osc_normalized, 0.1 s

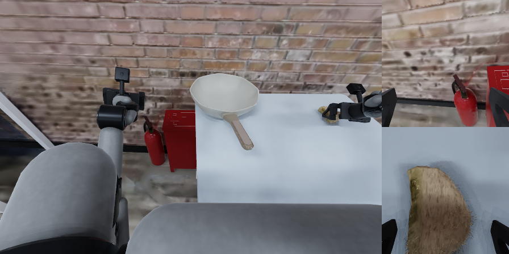R 576 -565 29, 61 -7 -79, -11 -99 0, 89. L 581 310 124, 92 19 -35, 12 -97 -21, 89. Base. Camera 63 60 478, 70 0 -72, 1 -100 0

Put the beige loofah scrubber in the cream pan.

[0.015, 0.000, -0.015, 0.000, 0.000, 0.000, -0.98, 0.000, 0.000, 0.000, 0.000, 0.000, 0.000, -0.98, 0.000, 0.000, 0.000]
